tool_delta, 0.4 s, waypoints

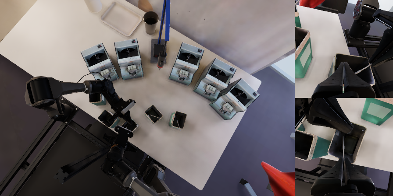R -110 845 -38, 5 91 40, 91 13 -40, 2. L -80 856 28, 50 49 -72, -69 -27 -67, 0. Camera 989, 1 98 17, 100 -1 0

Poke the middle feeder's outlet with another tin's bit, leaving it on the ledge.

R506505436519491509498 L498501498500497499500
